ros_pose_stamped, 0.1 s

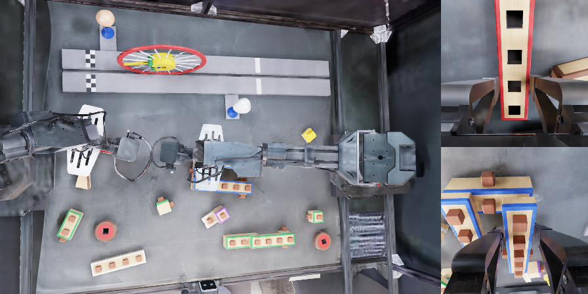R 17 -11 54, -3 -24 -97, 99 -11 0, 31. L 64 298 22, 0 0 -100, -98 20 0, 31. Camera -4 197 870, 7 -27 -96, -2 -96 27
right_pose: {position: {x: 0.0170, y: -0.0106, z: 0.0543}, orientation: {x: 0.739, y: 0.662, z: -0.091, w: 0.082}}
right_gripper: {position: 0.0310}
left_pose: {position: {x: 0.0640, y: 0.2982, z: 0.0221}, orientation: {x: 0.633, y: -0.774, z: 0.000, w: 0.000}}
left_gripper: {position: 0.0310}

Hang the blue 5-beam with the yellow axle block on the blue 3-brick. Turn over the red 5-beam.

right_pose: {position: {x: 0.0168, y: -0.0133, z: 0.0505}, orientation: {x: 0.740, y: 0.661, z: -0.095, w: 0.085}}
right_gripper: {position: 0.0000}
left_pose: {position: {x: 0.0641, y: 0.2982, z: 0.0221}, orientation: {x: 0.634, y: -0.773, z: 0.000, w: 0.000}}
left_gripper: {position: 0.0000}
